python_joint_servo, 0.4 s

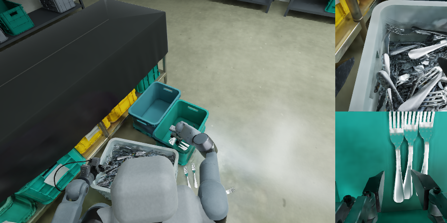R joints 5 78 -89 30 62 -36 -33, 616 -185 82, 10 3 -99, 80 -60 6, 37. L joints 105 -45 -56 -125 -44 36 7, 413 337 361, 77 -20 -61, -26 -97 -1, 101. Camera -107 -56 1471, 62 -4 -79, -10 -99 -3
right.servo_j([0.082, 1.367, -1.554, 0.517, 1.075, -0.635, -0.568])
right.gripper.move(0.037)
left.servo_j([1.840, -0.788, -0.979, -2.190, -0.773, 0.625, 0.118])
left.gripper.move(0.101)

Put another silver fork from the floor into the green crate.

right.servo_j([0.084, 1.369, -1.555, 0.513, 1.077, -0.630, -0.566])
right.gripper.move(0.038)
